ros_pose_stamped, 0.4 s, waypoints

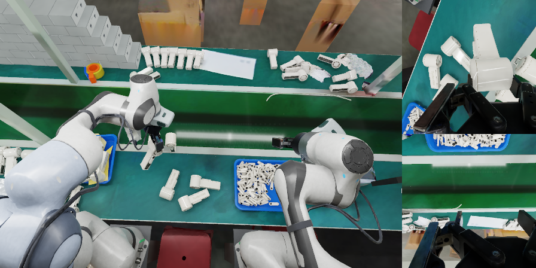R 355 -339 405, 50 2 -86, -2 100 1, 88. L 384 170 251, -24 0 -97, 84 51 -21, 58. Camera 11 -21 1114, 45 0 -89, 3 -100 2
right_pose: {position: {x: 0.3546, y: -0.3395, z: 0.4052}, orientation: {x: -0.010, y: 0.965, z: 0.009, w: 0.261}}
right_gripper: {position: 0.0880}
left_pose: {position: {x: 0.3840, y: 0.1696, z: 0.2509}, orientation: {x: -0.494, y: -0.861, z: 0.062, w: 0.105}}
left_gripper: {position: 0.0584}

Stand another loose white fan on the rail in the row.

left_pose: {position: {x: 0.4169, y: 0.2335, z: 0.2517}, orientation: {x: -0.582, y: -0.804, z: 0.121, w: -0.020}}
left_gripper: {position: 0.0182}
